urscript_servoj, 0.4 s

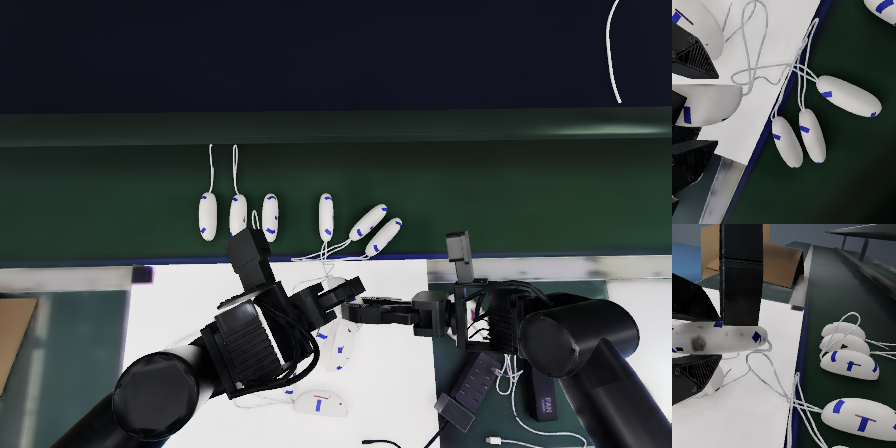R joints 24 -21 11 -103 -36 54 42, 150 -23 101, 5 89 -45, 20 -45 -87, 30. L joints 21 31 -37 -121 92 19 51, 176 -7 117, 21 -46 -86, 36 -78 51, 57. Camera 165 19 752, 20 -3 -98, -2 -100 2
servoj([0.4116, -0.3605, 0.1882, -1.7913, -0.6230, 0.9511, 0.7371]) # right
rq_move(181) # right
servoj([0.3731, 0.5346, -0.6438, -2.1130, 1.6018, 0.3264, 0.8852]) # left
rq_move(114) # left

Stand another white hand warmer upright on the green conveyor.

servoj([0.4406, -0.3998, 0.0875, -1.8632, -0.6298, 0.9847, 0.5749]) # right
rq_move(207) # right
servoj([0.5670, 0.5646, -0.5246, -2.2465, 1.6452, 0.1194, 1.0227]) # left
rq_move(100) # left
